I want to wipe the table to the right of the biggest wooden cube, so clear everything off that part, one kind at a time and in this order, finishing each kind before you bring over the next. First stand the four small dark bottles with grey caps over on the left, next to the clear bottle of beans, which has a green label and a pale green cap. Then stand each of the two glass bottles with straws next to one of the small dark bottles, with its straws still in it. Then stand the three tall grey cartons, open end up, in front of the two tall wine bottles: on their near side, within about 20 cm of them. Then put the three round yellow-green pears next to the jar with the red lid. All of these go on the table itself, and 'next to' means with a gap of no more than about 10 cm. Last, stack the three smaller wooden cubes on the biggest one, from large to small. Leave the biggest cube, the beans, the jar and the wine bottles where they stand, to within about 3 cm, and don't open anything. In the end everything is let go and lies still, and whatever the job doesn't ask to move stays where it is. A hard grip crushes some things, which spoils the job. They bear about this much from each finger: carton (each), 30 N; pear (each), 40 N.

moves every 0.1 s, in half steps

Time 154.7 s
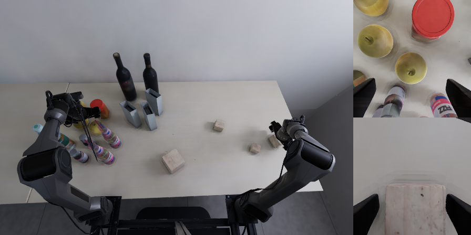C562 R639710331531594515535503406091 L393682349495598521598500522099

R497506492 L494516508
R497506492 L494512508
R498504495 L495506507
R499502497 L495502507
L495500507
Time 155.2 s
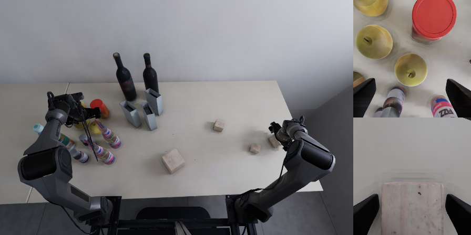C562 R639711330531594514535503406091 L393684349495598521598500522099

L496500505
L496500505
hold
hold
hold
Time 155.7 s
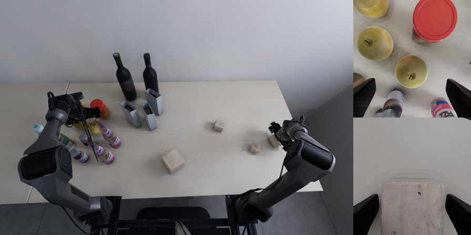C562 R639711330531594514535503406091 L392684350494597522597501522099

hold
hold
R500500500500500500460
R500500500500500500460
R500500500500500500460
R500500500500500500460
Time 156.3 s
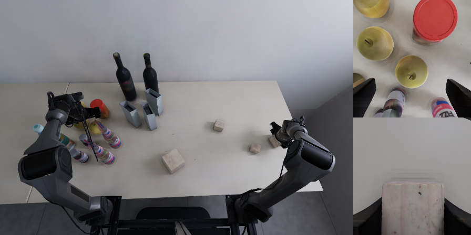C562 R639711330531594514535503406060 L392684350494597522597501522099

R500500500500500500460
R500500500500500500460
R496482498
R492462499500498500490
R465438496499488502490
R439418495499478502490
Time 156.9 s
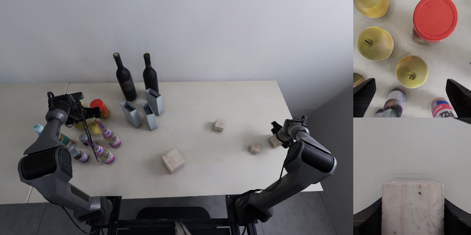C562 R637706329530594515537502407060 L392684350494597522597501522099

R397418490498464504490
R366428487498452505490
R346442483497446507490
R339452480495442507490
R335460478496442505490
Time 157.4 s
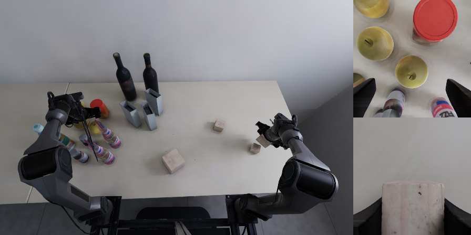C562 R609694326521596521566502425060 L392684350494597522597501522099

R334466476498442504490
R334472476498442504490
R334474476499442502490
R335476474497442501490
R336476472499442502490
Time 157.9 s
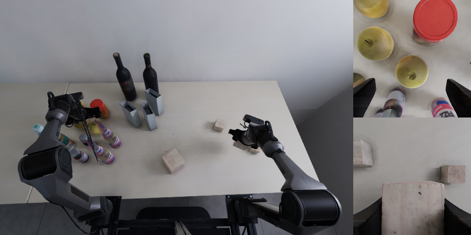C562 R574689321510596526591502459060 L392684350494597522597501522099

R336478466499442502490
R338480462499444502490
R337484459499444502490
R339484458501444503490
R338480460503444503490
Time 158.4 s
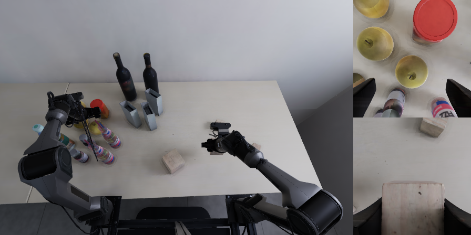C562 R541687313498596527600502500060 L392684350494597522597501522099

R337480464505444504490
R335480463505444504490
R335480463505444502490
R344484467505446502490
R351490468507448503490
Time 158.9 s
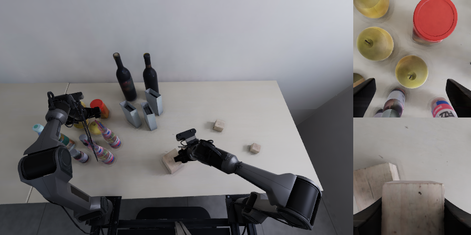C562 R508685305486595527592502539060 L392684350494597522597501522099

R383504473505458502490
R406516481505466504490
R437522490505478504490
R457524494505486504490
R472518499504492506490
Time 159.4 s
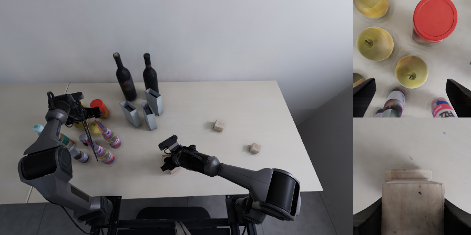C562 R494690301481595526584502555060 L392684350494597522597501522099

R482516501503494503490
R489510500
R492506499
R495506496
R495506496
R495506496
R495506496
R496506498
R498506499
R498506499
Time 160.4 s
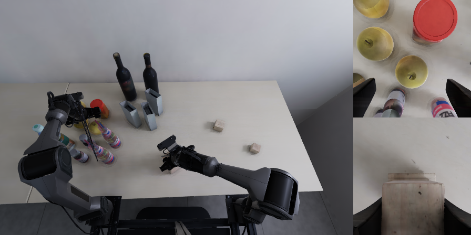C562 R493691302479594527583502556060 L392684350494597522597501522099

R499506497
R499504497
R499504497
R499504497498500499531
R499504497498500499531
R501504498498500499526
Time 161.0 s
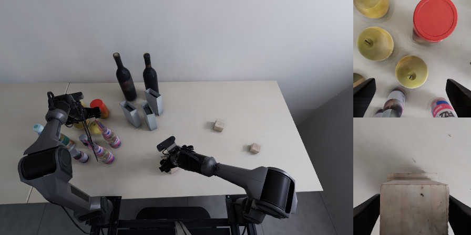C562 R493693301480595526583502556086 L392684350494597522597501522099

R500492500501500503507
R500488500
R500490500
R502490501
R503468497
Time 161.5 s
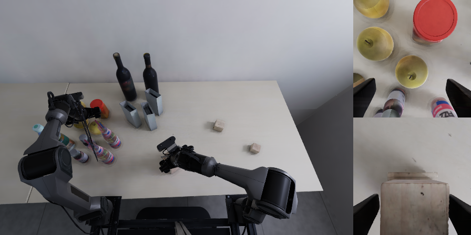C562 R493692301479594526583502556090 L392684350494597522597501522099

R508448492501502503500
R515418496500510500500
R519396502500514500500
R530406522500526500500
R542426538500534500500
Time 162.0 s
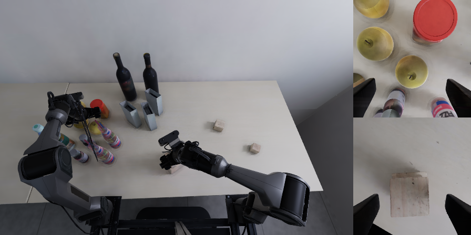C562 R495676302480594529587504550090 L392684350494597522597501522099

R577464560499544497500
R606488577497550497500
R632506593497556497500
R647520597498558495500
R651530599498560495500
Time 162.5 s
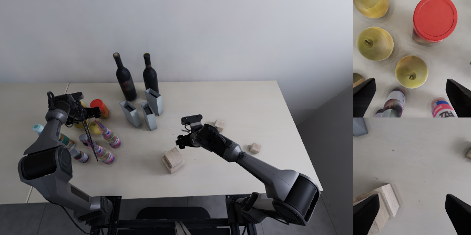C562 R517675319492595532599504515090 L392684350494597522597501522099

R648532602499560497500
R644534604501558498500
R647542603501558498500
R637544597502552496500
R626542592502548496500
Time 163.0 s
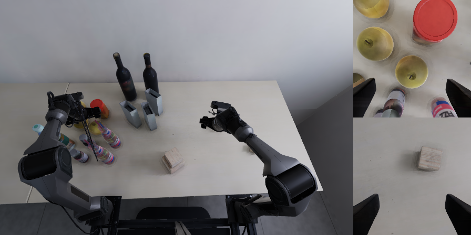C562 R547683339505595532597503474090 L392684350494597522597501522099

R590546574503534497500
R560554557503522499500
R530540535503510499500
R515522520
R509508508
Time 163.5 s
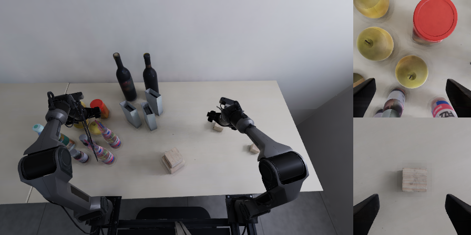C562 R556690347509594532593504462090 L392684350494597522597501522099

R508506506
R509506504
R509506504
R507506503
R504504502
hold
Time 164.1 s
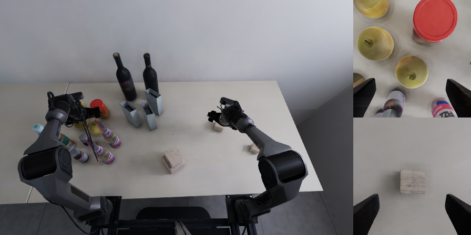C562 R557691347510594532592503462090 L392684350494597522597501522099

hold
hold
R501520507500500500489
R503540512500502500489
R507566518500502500494
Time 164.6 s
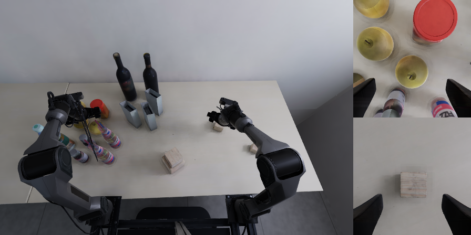C562 R557694349510594532592503462080 L392684350494597522597501522099

R512582518
R512584518
R510580517
R506560516
R506546511
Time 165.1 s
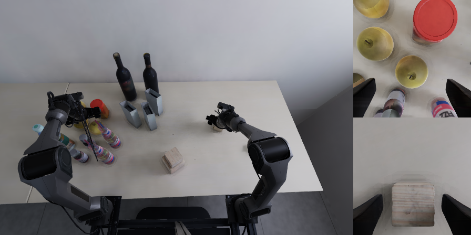C562 R559710353510594532592503461080 L392684350494597522597501522099

R505524504
R502512501
R501504498
R500502496
R500502496
R500502496
R500502496
